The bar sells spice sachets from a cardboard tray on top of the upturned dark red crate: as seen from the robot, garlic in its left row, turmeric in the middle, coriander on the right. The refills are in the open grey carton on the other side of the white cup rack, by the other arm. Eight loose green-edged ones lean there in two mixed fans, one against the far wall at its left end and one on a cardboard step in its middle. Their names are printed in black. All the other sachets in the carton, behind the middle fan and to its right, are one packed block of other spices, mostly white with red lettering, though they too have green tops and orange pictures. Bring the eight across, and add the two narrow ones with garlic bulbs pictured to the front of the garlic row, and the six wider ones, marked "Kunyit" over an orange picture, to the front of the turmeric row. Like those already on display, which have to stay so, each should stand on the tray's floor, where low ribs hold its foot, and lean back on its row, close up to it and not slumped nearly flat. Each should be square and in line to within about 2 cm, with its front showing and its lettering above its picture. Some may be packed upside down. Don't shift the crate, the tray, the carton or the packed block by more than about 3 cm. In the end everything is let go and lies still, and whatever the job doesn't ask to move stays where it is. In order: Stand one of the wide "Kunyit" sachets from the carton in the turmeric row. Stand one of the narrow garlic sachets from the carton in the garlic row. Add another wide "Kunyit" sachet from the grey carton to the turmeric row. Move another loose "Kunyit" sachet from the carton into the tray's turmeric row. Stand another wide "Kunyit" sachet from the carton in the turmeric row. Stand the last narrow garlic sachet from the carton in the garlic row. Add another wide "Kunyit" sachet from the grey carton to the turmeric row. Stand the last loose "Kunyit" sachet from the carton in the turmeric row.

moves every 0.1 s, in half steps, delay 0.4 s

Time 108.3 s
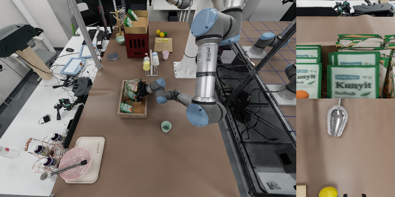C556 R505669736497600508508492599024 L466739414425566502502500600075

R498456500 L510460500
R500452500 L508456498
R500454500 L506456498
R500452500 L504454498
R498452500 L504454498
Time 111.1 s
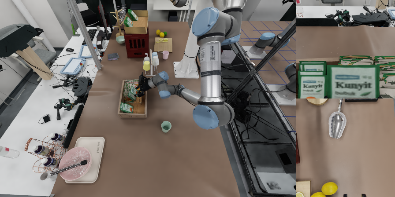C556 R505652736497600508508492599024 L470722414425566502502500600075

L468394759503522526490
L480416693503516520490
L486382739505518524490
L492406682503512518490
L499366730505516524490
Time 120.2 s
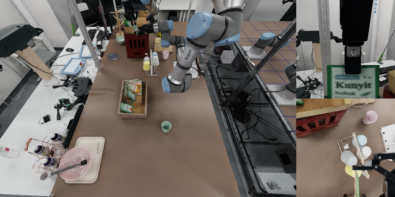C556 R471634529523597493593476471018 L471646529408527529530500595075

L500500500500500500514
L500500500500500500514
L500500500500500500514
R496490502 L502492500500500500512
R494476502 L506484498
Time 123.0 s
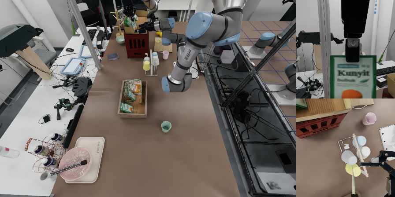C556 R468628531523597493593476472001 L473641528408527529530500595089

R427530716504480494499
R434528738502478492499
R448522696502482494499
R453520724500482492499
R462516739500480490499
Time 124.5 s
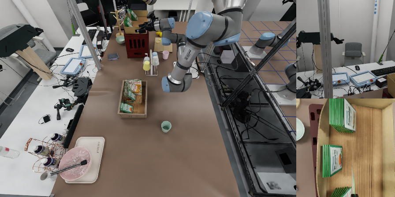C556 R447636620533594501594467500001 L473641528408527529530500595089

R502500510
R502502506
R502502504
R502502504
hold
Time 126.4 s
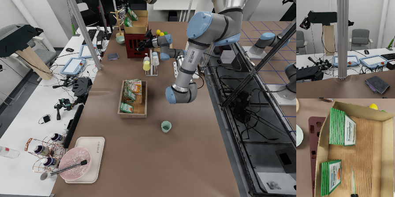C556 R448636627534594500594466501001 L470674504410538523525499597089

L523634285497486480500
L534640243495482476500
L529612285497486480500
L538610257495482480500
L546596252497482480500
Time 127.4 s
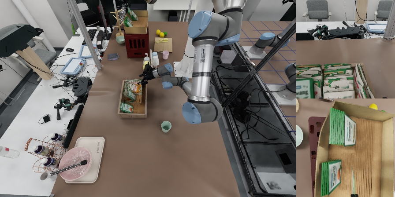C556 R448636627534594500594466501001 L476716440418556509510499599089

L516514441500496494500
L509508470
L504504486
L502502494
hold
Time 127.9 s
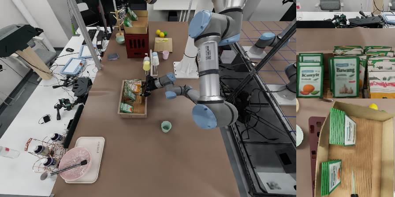C556 R448636627534594500594466501001 L482723415421561502503500600089

hold
hold
hold
R502510500 L490506502500498500491
R502522502 L480512503500498500491
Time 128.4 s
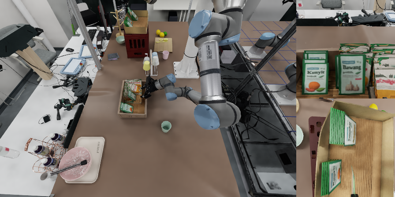C556 R448636627534594500594466501001 L482724413421562502503500600089

R504532502500502500499 L470518505500498500491
R508542504 L464522507
R508540502 L466522507
R508542502500504498499 L464522507500498502500
R508544502 L464522507
R508544504 L462522507
R508544504500504500499 L462522507498498500500
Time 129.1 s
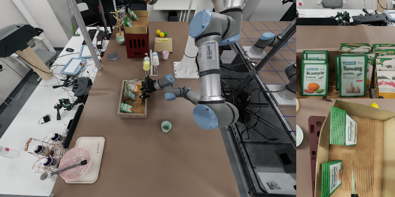C556 R448639627534594500594466501001 L479726413422562502502500600080

R508542504 L464520507
R506540502 L468520507
R504538502 L470520505
R502534500 L474518505
R500532500 L476516503
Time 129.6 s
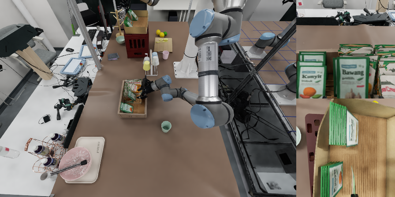C556 R449646628534594500594466499001 L473729414421562501501500600080

R500530500 L478514503
R500528500 L480514503
R500526500 L482512503
R500522500 L484512503
R500520500 L486510502
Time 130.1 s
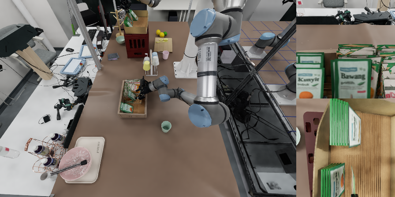C556 R450650628534594499594466498001 L470732415421562500501501600080

R500518500 L488508504
R500518500 L488508504
R500516500 L490506504
R500516500 L490506502
R500514500 L490506502
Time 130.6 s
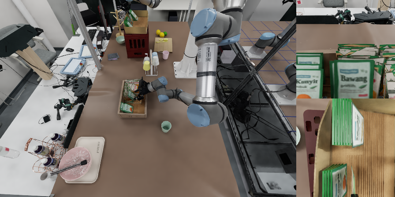C556 R449653628534594499594466499001 L467734414421562500500501600080

R500514500 L492504502
R500514500 L492504502
R500514502 L492504504
R500514502 L492504504
R500514502 L492504504
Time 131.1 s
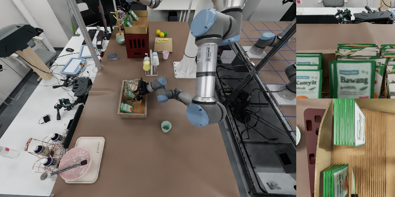C556 R449655628534594499594466499001 L466735415421562500500501600080

R500512500 L492504502
R500512500 L492504502
R502512500 L492504502
R502512500 L492504502
R502512502 L494504504
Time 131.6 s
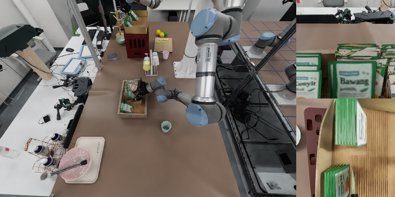C556 R449656628534594499594466499001 L464736415421562500500501600080

R502510500 L496502504
R502508500 L498500504
R502506500
R502504500
R502504500
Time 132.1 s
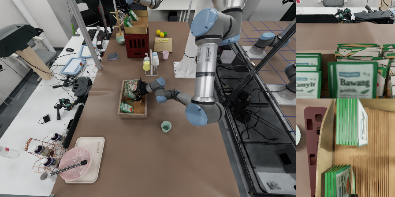C556 R449658628534594499594466499001 L464737415421562500500501600080

hold
hold
hold
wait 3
L498500500
L498502498
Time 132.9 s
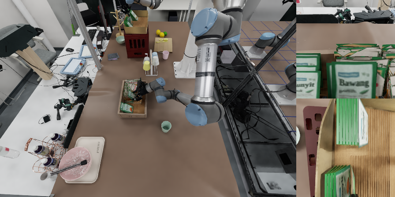C556 R449658628534594499594466498001 L463737415421562500501501600080

R500500500500502500524 L498502498500500500470
R500500500500502500524 L498502498500500500470
R500500500500500500524 L498502498500500500470
R500500502500500500524
R500500502500500500512 L500502498500500500482
L500502498500500500484
R494488502 L506494498500500500484
R490476502 L512486498500500500484
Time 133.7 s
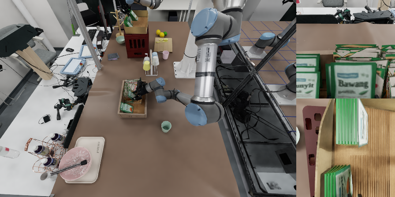C556 R449658628534594499594466498025 L463737415421562500501501600065

R486466502 L518478497
R484460501 L520474499
R488462500 L518468499
R492466502 L514462500
R494472502 L512458500
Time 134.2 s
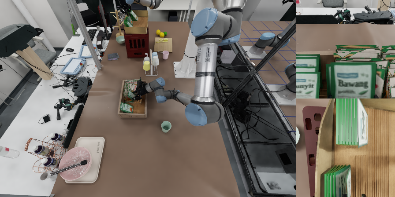C556 R449658628534594499594466498025 L463736415421561500501500600065

R496474502 L508456500
R496478502 L506456498
R496480502 L506458498
R498482502 L504464498
R498482502 L504466498
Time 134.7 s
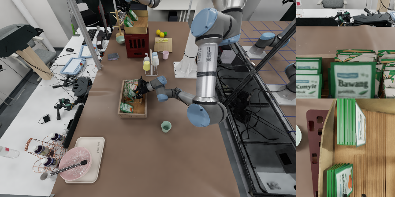C556 R447653628534594499594466498025 L466731415421561500501500600065

R498484502 L504470498
R498484502 L504472498
R498486502 L504474498
R498486502 L504476498
R498488502 L504478498
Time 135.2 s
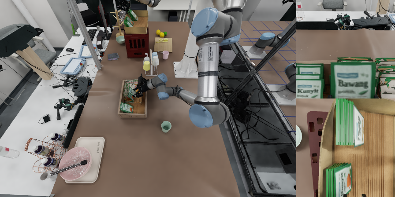C556 R447650628534594499594466498025 L466725415421561500501500600065

R498488500 L504480498
R498490500 L502482498
R498490500 L502484498
R498490502 L502486498
R498492502 L502486498
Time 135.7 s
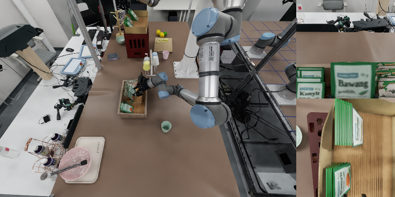C556 R447649628534594499594466498025 L466721415421561500501500600065

R498492502 L502488498
R498492502 L502490498
R498492502 L502490498
R498492502 L502490498
R498492502 L502490498
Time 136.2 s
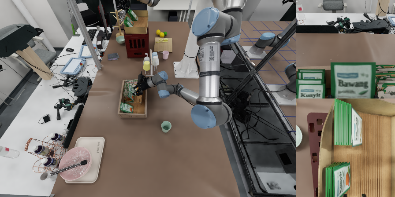C556 R447648628534594499594466498025 L466719415421561500501500600065

R498492502 L504490498
R498494502 L504492498
R498496500 L504492498
R498496500 L502492498
L502492498
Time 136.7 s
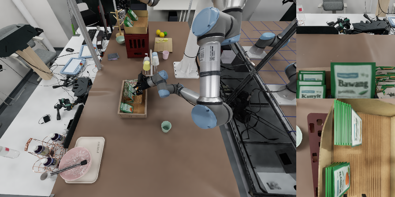C556 R447647628534594499594466498025 L466718415421561500501500600065

L502490498
L502492498
L502494500
hold
hold
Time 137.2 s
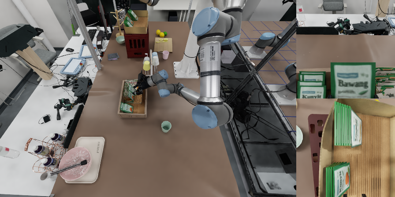C556 R447646628534594499594466498025 L467716415421561500501500600065

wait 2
L497496516
L488484566500506504490
L475464643500512510490
L465432733503520518490
L471438707503518516490
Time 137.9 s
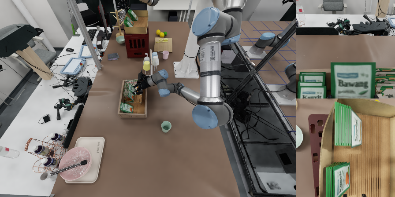C556 R447646628534594499594466498025 L467716415421561500501500600065

L473406767503522522490
L482424703503518516490
L488386761503522522490
L494408700503516516490
L506364760503520522490
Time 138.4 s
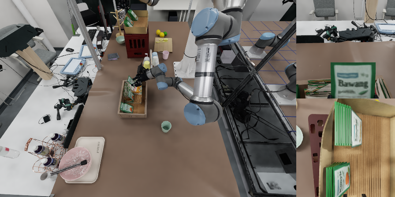C556 R447646628534594499594466498025 L463709440418556507508500600065

L508390700503514518490
L522344747505518522490
L520376687505514518490
L533332721505514522490
L527370665505510516490
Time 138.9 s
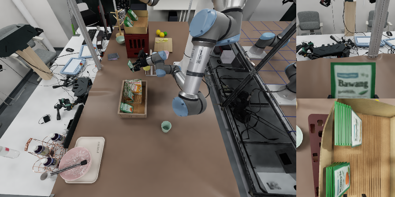C556 R447646628534594499594466498025 L461693475413548516518500598065

L540334687505512518490
L546316687507512520490
L539350647505508516490
L540352631504508514490
L533384597504506512490
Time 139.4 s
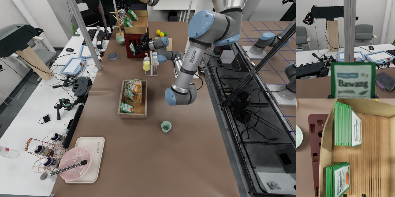C556 R447646628534594499594466498025 L465672505411538523525500597065

L524418567502504508490
L515448542
L509472524
L506486512
L504492506
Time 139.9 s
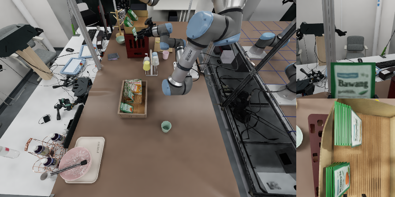C556 R447646628534594499594466498024 L470652524409531527529500596065

L502496504
hold
hold
R500498490
R499496462502502502500
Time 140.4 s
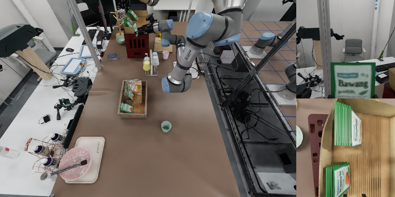C556 R447646628534594499594466498024 L472646528409530528530501596065

R497492416504506504500
R498488362508510506500
R502482308508512510500
R512474259508516512500
R527468223508518514500
R527472277504516512500
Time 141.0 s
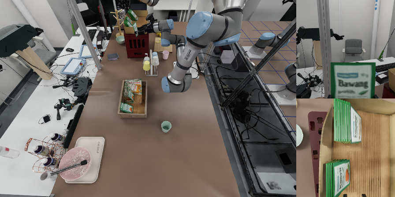C556 R446646622533594500594467496024 L472646529409530528530501596065

R542468261504518512500
R558462248500518512500
R552468298500516510500
R565460282498516510500
R579454277496518510500
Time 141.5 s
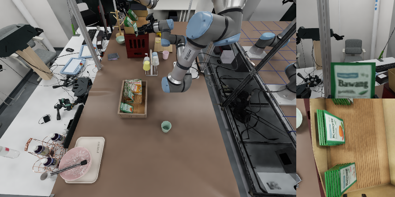C556 R449642588528596501595473487024 L472646529409530528530500596065

R591448271494520508500
R597446279494520508500
R590450309494518506500
R573460356494514504500
R549474406496508502500
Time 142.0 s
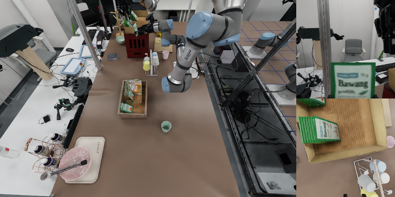C556 R458636554522598499595478478024 L472646529409530528530500596065

R530484445
R517492471
R510496486
R506498492
R504500494
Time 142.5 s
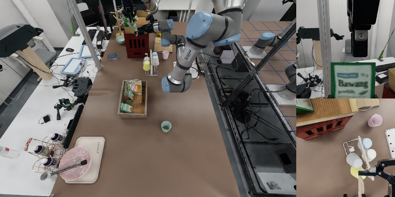C556 R468630532519598495594480472024 L472646529409530528530500596065

R502500496
hold
R504512498
R504522498
R506530498
R506536500
R506536500
R506534500
